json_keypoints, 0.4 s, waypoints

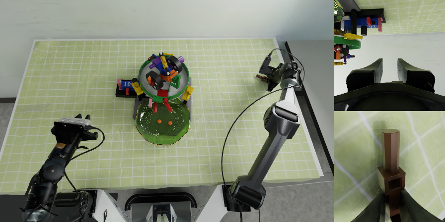R 535 -578 16, 36 -19 -91, 79 -45 41, 14. L 266 260 218, 89 -15 -42, 16 99 0, 23. Camera -3 1 868, 41 -4 -91, -4 -100 3
{"right": {"points": [491.7, -555.1, 125.7, 521.8, -570.0, 9.2, 549.0, -585.4, 23.2]}, "left": {"points": [158.4, 278.0, 268.0, 269.3, 281.1, 217.5, 262.2, 238.9, 217.6]}}

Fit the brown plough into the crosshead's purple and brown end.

{"right": {"points": [483.9, -550.4, 149.7, 519.8, -568.5, 36.2, 535.6, -577.6, 44.4]}, "left": {"points": [158.4, 277.9, 268.0, 269.3, 281.1, 217.5, 262.2, 238.5, 217.7]}}
